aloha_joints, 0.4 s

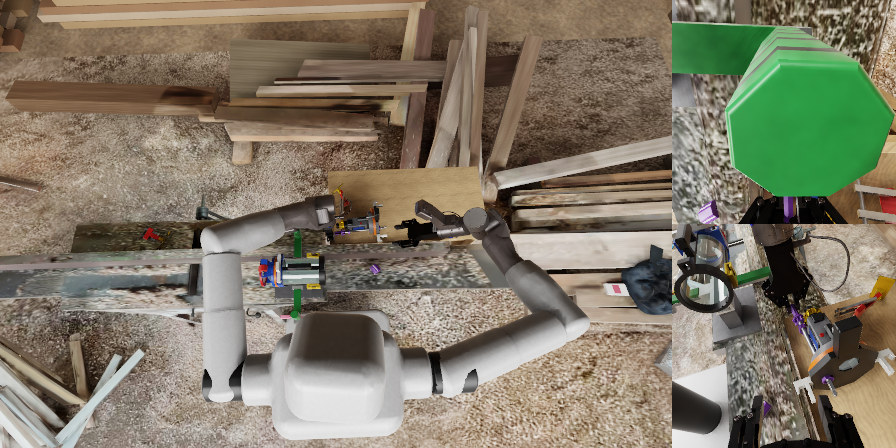R joints 77 72 -103 -89 59 2 56, 397 -209 200, 7 81 -59, 96 -22 -19, 52. L joints -94 4 127 -69 114 -42 34, 442 6 99, 3 -10 -99, 100 6 2, 11. Camera 55 -8 1349, 32 0 -95, -3 -100 -1
[-1.637, 0.075, 2.209, -1.202, 1.987, -0.740, 0.600, 0.15, 1.341, 1.256, -1.789, -1.549, 1.030, 0.026, 0.982, 0.74]

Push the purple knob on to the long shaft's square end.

[-1.637, 0.075, 2.209, -1.202, 1.987, -0.740, 0.600, 0.00, 1.156, 1.439, -1.895, -2.023, 1.221, 0.172, 0.279, 0.75]
